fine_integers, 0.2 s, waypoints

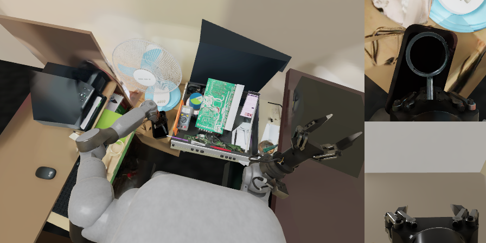R 333 -345 620, 43 -33 84, -18 -94 -28, 88. L 498 224 -175, 6 -16 -99, 63 -76 16, 12. Camera 100 -7 1028, 36 8 -93, 23 -97 0
33340,-34455,62012,7154,-4880,29094,8780,49806,22377,-17502,28012,9962,131,1181

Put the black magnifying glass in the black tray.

33341,-34452,62001,7163,-4876,29092,8780,49633,22531,-18091,28052,9953,76,0
